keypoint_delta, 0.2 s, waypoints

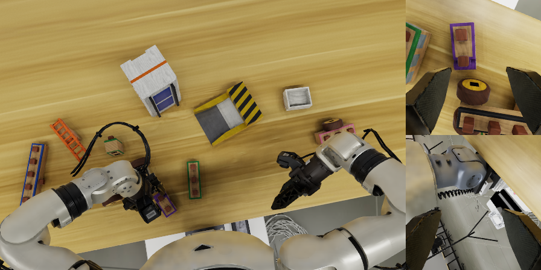R 167 756 7, -60 57 -55, 42 82 38, 63. L -125 821 8, 17 96 -23, -84 2 -54, 57. Camera 894, 0 98 20, 100 0 0

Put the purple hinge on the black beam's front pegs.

R500500501500497496503504500 L515506499506496485511496494
